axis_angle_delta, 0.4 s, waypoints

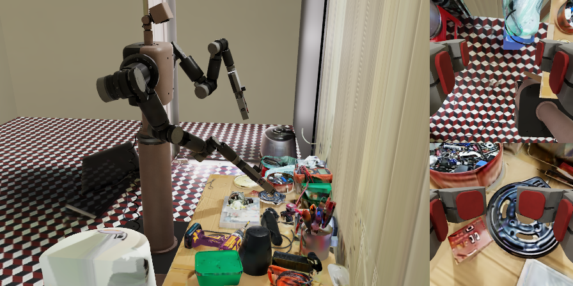R 577 -10 26, 64 30 -71, 44 -90 1, 9. L 431 413 288, 32 -1 -95, -1 -100 0, 106. Camera 484 -1778 915, -10 93 -34, 99 10 0

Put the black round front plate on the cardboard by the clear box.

right position: 0.0 0.0 4.5; rotation: 0.35 0.54 -0.77 0.4; gripper: 0.0
left position: 0.0 0.0 0.0
